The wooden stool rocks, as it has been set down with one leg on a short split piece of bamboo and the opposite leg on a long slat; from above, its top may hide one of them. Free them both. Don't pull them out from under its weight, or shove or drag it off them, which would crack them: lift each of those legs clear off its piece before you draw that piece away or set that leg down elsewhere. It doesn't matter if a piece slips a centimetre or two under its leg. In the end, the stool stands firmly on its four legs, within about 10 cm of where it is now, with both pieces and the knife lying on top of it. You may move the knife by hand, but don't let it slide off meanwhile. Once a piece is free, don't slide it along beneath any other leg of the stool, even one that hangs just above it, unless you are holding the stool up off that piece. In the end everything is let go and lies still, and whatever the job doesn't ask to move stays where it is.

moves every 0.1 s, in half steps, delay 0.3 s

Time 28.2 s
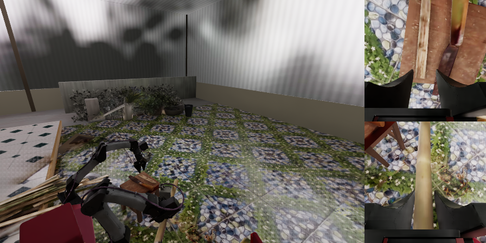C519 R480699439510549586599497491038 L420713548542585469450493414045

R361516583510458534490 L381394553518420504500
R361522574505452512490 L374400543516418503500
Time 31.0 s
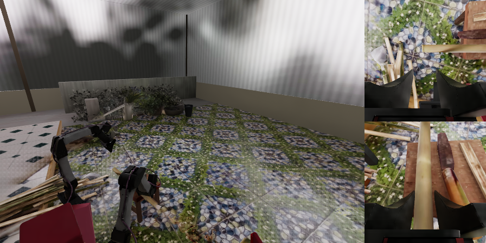C519 R419721506428529564566500575038 L354671562530584545573510432045

R497508496
R500508496
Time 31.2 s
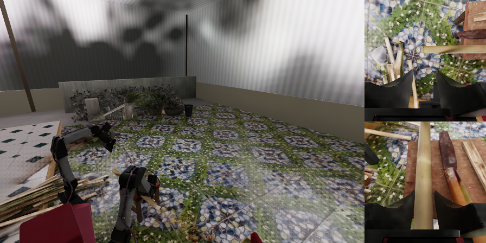C519 R418722506428529563566501575038 L354671562530584545573510432045

R500508496
R500506496
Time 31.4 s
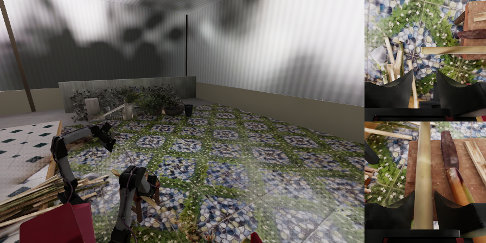C519 R417723506427529562565501576038 L354671562530584545573510432045

R501504498
hold
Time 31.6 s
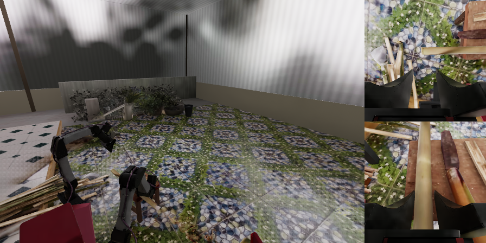C519 R417723506427529562565501576038 L354671562530584545573510432045

hold
hold
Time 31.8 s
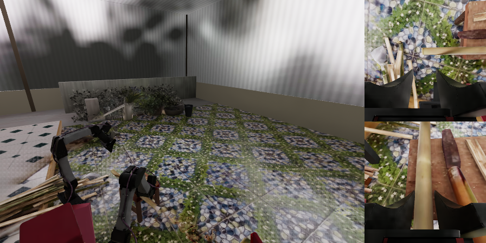C519 R417724506427530562565502576038 L354671562530584545573510432045

hold
hold
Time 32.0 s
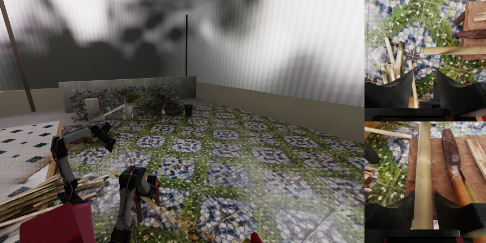C519 R417724506428530562565502576038 L354671562530584545573510432045

R501492503502500501516
R500482504502500501516
R502466510507500499514
R502452514509500500500
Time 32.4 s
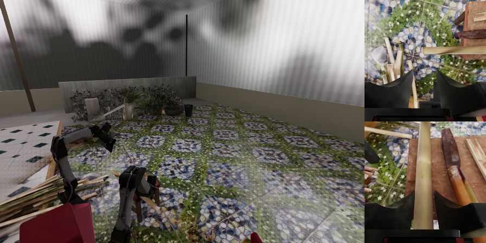C519 R417724506428530562566502575038 L354671562530584545573510432045

R503436517510500498500
R504418520512500499500
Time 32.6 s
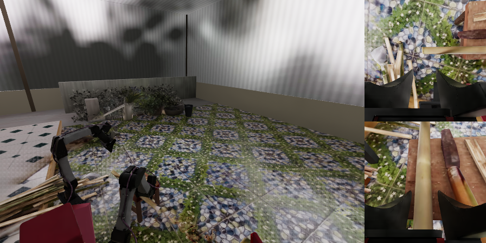C519 R417724506428530562566501575053 L354671562530584545573510432045

R507400521514500498500
R511388519515500496500
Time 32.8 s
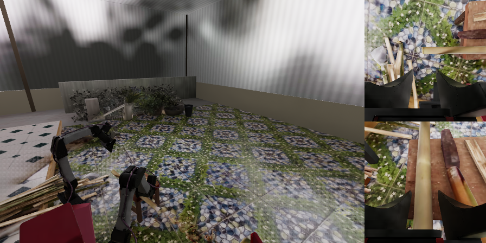C519 R417724506428530562566501575053 L354671562530584545573510432045

R514378512513500495500
R521370508515502496500
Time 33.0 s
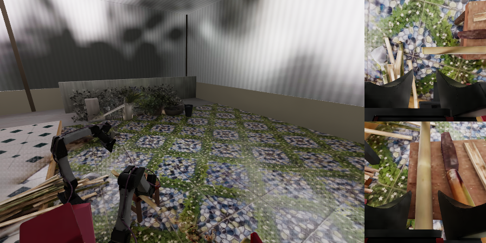C519 R417720506428530562566501575053 L354671562530584545573510432045

R528366502518500495500
R529370494515500496500
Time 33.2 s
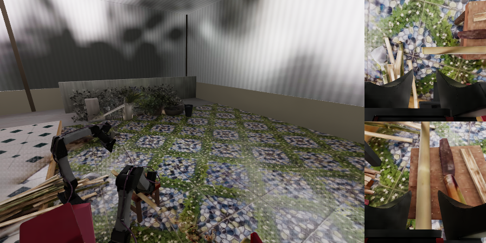C519 R417714506428530562565501576053 L354671562530584545573510432045

R535398488510502498500
R532422485506502501500
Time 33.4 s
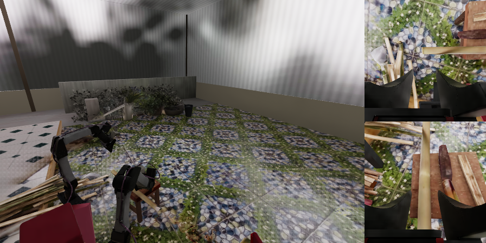C519 R417707505427530562565500576053 L354671562530584545573510432045

R525452485502500501500
R520470490499500502500
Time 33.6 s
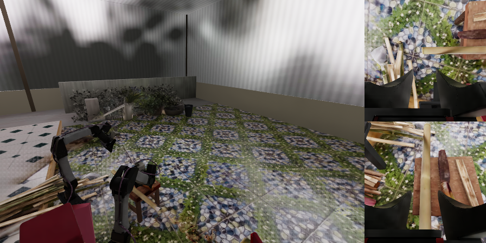C519 R419699504427530562565501576053 L354671562530584545573510432045

R516468499
R517464506507502499500
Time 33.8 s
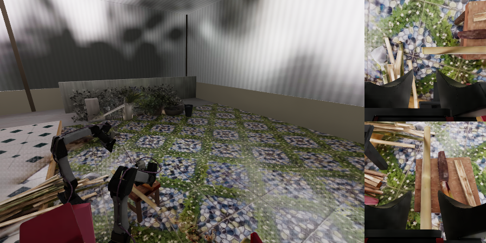C519 R420697502427531561565503576053 L354671562530584545573510432045

R516462508509502500500
R516462508509502500500
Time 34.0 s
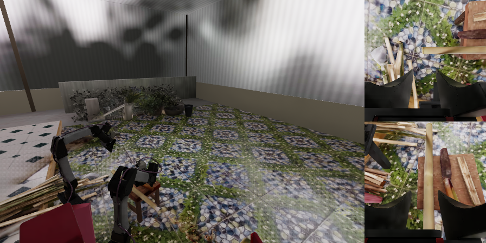C519 R420697500427532560565505576053 L354671562530584545573510432045

R516464508507502499500
R516464508507502499500
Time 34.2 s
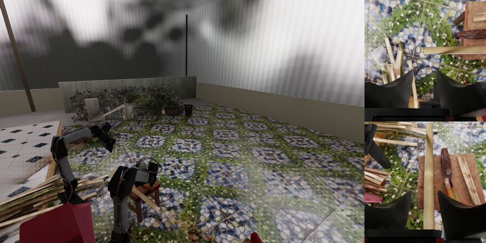C519 R420697500426532560564505576053 L354671562530584545573510432045

R513468506507502499500
R506478501507500499500
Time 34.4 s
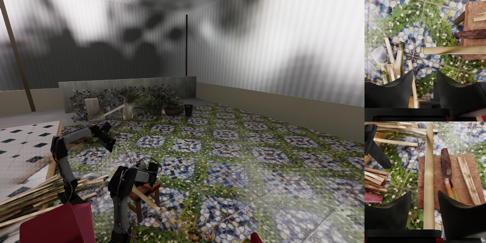C519 R420697500426531560564505576053 L354671562530584545573510432045

R503488499
R502494501
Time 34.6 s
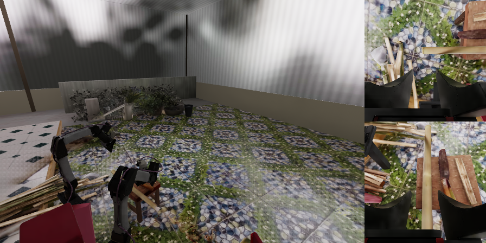C519 R422695501427531561565504576053 L354671562530584545573510432045

hold
hold
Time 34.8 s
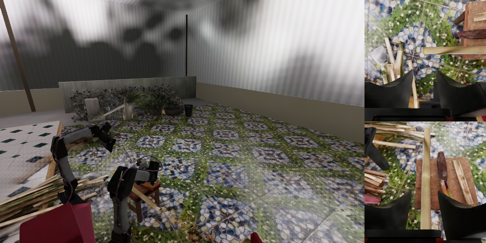C519 R422693501427530561565503576053 L354671562530584545573510432045

hold
hold
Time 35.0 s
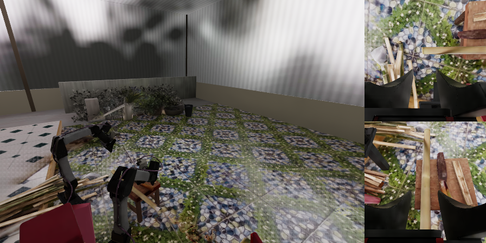C519 R422693501427529561565502576053 L354671562530584545573510432045

hold
hold
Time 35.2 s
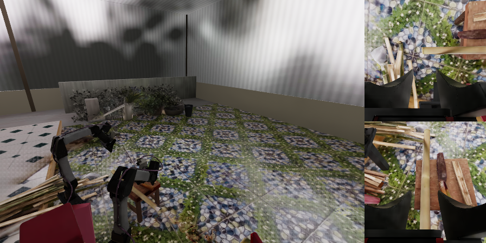C519 R422692501427529561565502576053 L354671562530584545573510432045

hold
hold
